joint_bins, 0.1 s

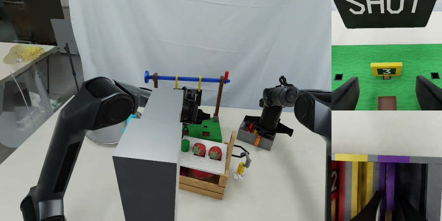R joints -22 131 -96 -11 46 33, 502 -275 34, 27 -12 -95, -37 -93 1, 13. L joints -45 123 -83 68 36 -97, 479 31 99, 77 7 -63, 9 -100 0, 62. Camera -176 -22 566, 81 17 -56, 20 -98 0

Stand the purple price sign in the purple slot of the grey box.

128 128 128 128 128 128 33 128 128 128 128 128 128 159
